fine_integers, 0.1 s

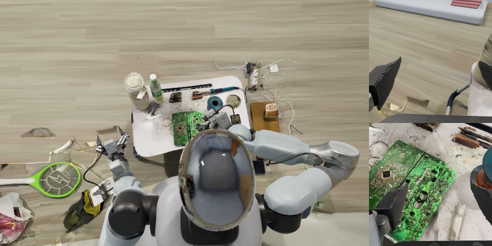R 418 -32 340, 54 39 -75, 58 -81 -1, 77. L 339 394 438, 88 40 -26, 42 -91 0, 92. Camera -11 53 1513, 33 0 -94, -2 -100 -1
41755,-3198,33990,-26133,-8284,-9887,7697,33919,39405,43813,-22554,-4961,-17282,9220

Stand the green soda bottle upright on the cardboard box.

45278,-237,36807,-24149,-10368,-10423,7959,33920,39429,43784,-22555,-4942,-17289,9220
